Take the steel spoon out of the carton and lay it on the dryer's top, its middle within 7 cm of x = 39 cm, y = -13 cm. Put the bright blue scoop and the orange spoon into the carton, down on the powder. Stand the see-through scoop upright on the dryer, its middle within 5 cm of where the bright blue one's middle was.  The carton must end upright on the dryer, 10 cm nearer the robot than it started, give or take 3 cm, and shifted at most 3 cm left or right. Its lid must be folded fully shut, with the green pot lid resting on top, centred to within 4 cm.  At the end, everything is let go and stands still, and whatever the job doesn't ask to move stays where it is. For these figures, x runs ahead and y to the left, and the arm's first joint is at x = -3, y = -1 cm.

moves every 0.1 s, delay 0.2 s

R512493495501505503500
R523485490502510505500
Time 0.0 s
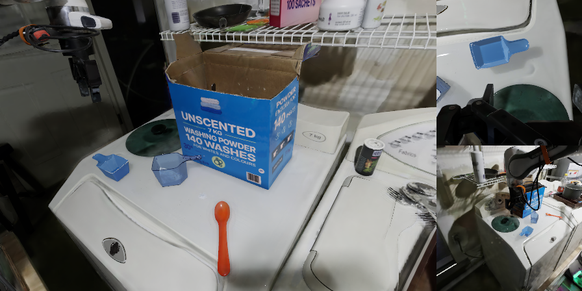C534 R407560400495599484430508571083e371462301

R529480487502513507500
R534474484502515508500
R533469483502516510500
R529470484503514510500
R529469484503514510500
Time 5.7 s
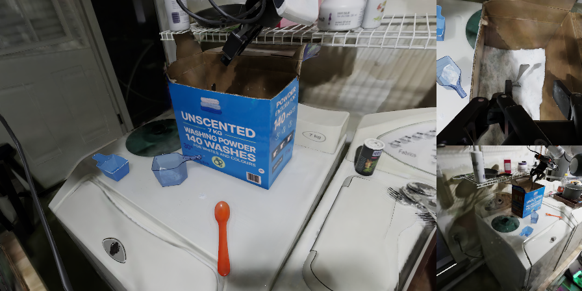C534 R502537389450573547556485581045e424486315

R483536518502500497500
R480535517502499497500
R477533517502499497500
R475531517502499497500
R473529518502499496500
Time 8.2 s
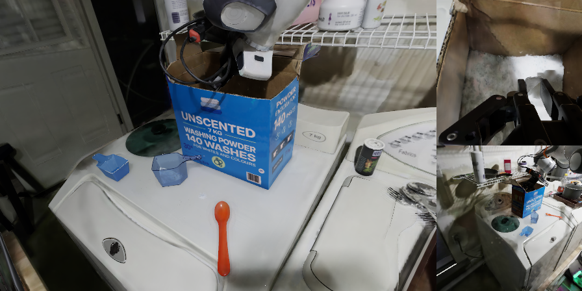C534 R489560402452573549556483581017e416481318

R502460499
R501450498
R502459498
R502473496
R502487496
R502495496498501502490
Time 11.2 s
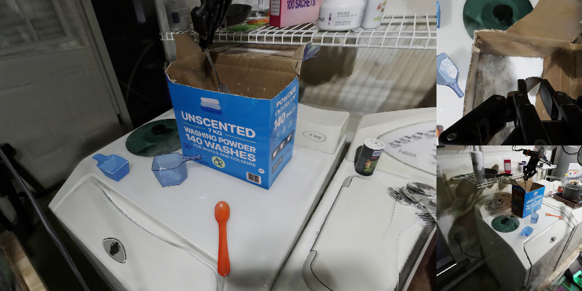C534 R489526400476593528550487586017e404473315

R492480494486501476490
R486481491487501476490
R481482489487500476490
R470489482488499478490
R461495475490498481490
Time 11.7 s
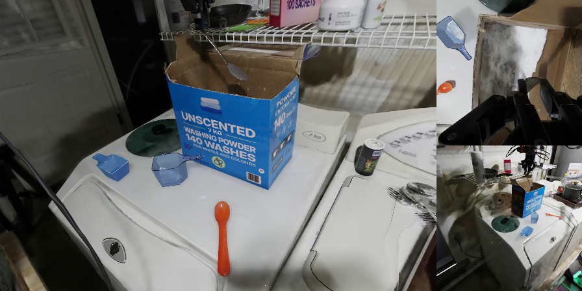C534 R488517398506600507548491587017e394468313

R460501474493498485490
R457507470495498488490
R455511468496498490490
R452514467496497490490
R459513473497497492490
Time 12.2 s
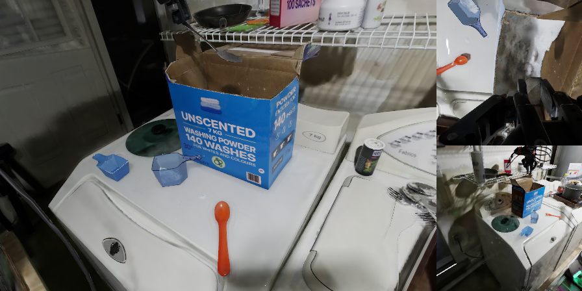C534 R477514390525597494547494588017e382463304

R458514473498497492490
R457514472497497492490
R455516470497496491490
R461514475498496493490
R460518475498496493490
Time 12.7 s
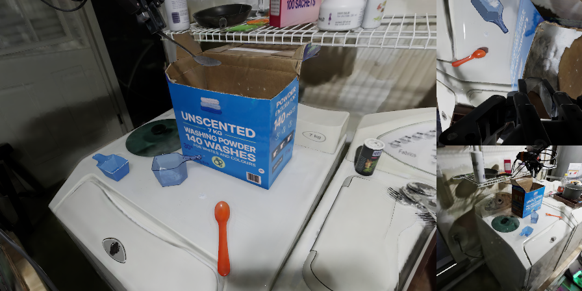C534 R464516381534593486547496588017e372461292

R460521474497496492490
R458525472497496491490
R464523477498496493490
R466528478498496493490
R469534478498496493490
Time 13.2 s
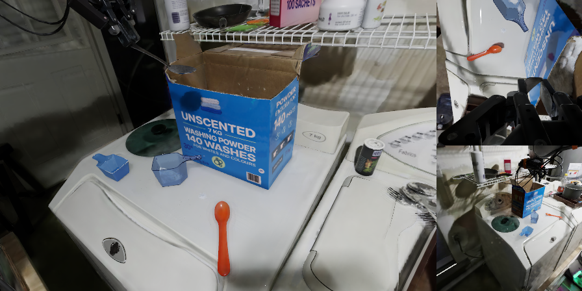C534 R451521373542589480547497588017e362462282

R468541477497496493490
R473536482498495494490
R477540484499495495490
R481544487499495496490
R482551487499496496490
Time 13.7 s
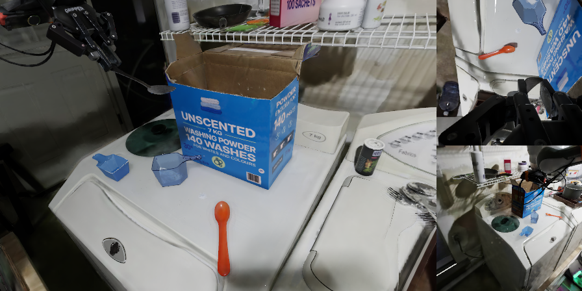C534 R443530367549584476547498588017e356464276

R485544490499496497490
R487546492499496497490
R490548494500495497490
R491553494500496497490
R493546495500496499490
